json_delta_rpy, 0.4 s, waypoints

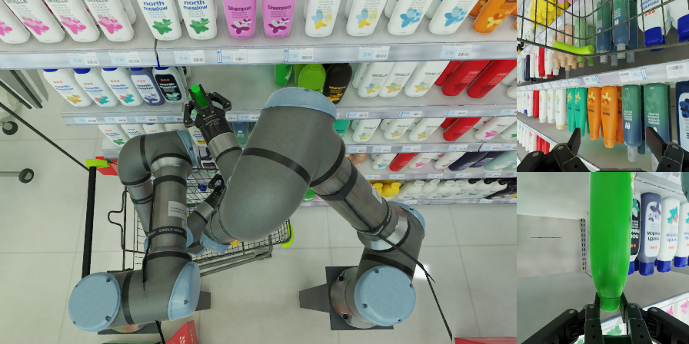R 528 121 204, 90 43 0, -43 90 0, 28. L 432 29 -220, 75 -63 -18, 64 77 -1, 87. Camera -4 -48 948, 37 1 -93, -2 -100 -1

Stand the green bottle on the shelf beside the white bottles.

{"right": {"position": {"x": 5.6, "y": 1.5, "z": 0.2}, "rotation": {"roll": 0.0, "pitch": 0.0, "yaw": -0.1}, "grip": 0.00}, "left": {"position": {"x": -13.6, "y": 77.0, "z": -58.1}, "rotation": {"roll": 19.2, "pitch": 11.2, "yaw": -7.3}, "grip": 0.83}}
